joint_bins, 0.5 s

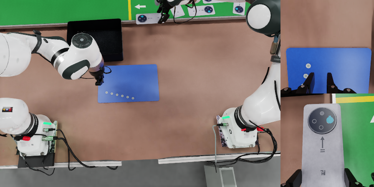R joints 9 38 20 -96 7 140 -70, 613 -150 103, 0 32 -95, 100 0 0, 73. L joints 0 -6 -59 -153 -8 151 -141, 228 182 103, 0 0 -100, 100 0 0, 24. Camera -158 -8 1029, 31 -1 -95, -4 -100 0

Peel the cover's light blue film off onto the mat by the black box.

127 105 138 85 136 150 130 171 128 128 128 128 128 128 128 67
